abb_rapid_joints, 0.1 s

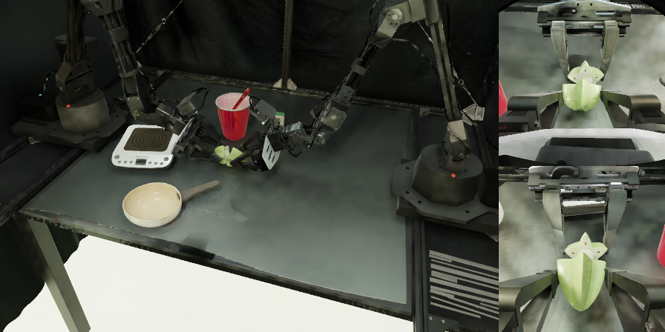R joints 1 25 45 -4 -44 1, -22 9 33, -5 91 -42, 100 6 1, 44. L joints -10 20 58 -14 -54 4, -20 54 33, 6 -91 -40, -100 -6 0, 45. Camera -789 -276 617, 76 25 -60, 31 -95 0
T_ROB_R: MoveAbsJ [1.3,24.8,45.2,-3.6,-44.5,1.1], vmax, fine, tool0;
T_ROB_R: g_MoveTo 44.4;
T_ROB_L: MoveAbsJ [-10.0,20.1,58.4,-14.1,-53.9,3.5], vmax, fine, tool0;
T_ROB_L: g_MoveTo 44.5;

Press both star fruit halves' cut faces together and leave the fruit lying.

T_ROB_R: MoveAbsJ [1.0,25.8,45.4,-3.7,-45.4,0.6], vmax, fine, tool0;
T_ROB_R: g_MoveTo 37.3;
T_ROB_L: MoveAbsJ [-10.1,21.6,58.6,-14.0,-55.0,3.1], vmax, fine, tool0;
T_ROB_L: g_MoveTo 37.5;
